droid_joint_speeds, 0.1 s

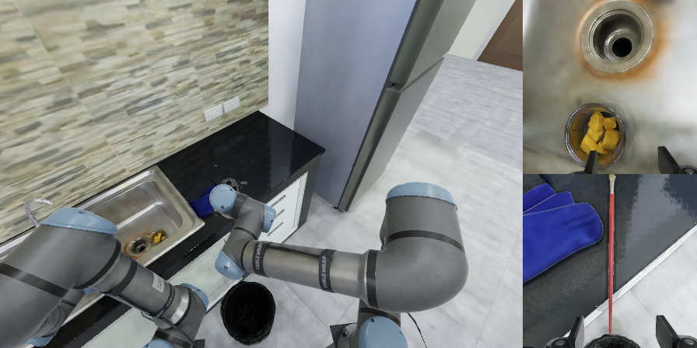R joints -27 -99 -106 -53 68 62, 467 94 87, 42 -1 -91, -3 -100 0, 65. L joints -21 -109 -129 -21 74 107, 374 688 -107, 32 7 -94, -60 -76 -26, 56. Camera -53 5 872, 68 -3 -73, -8 -100 -3

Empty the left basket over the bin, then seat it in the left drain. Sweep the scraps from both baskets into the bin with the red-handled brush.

[-0.07, -0.12, 0.04, 0.09, 0.01, -0.05, 0.73, -0.01, 0.00, -0.01, 0.03, 0.01, -0.02, 0.82]
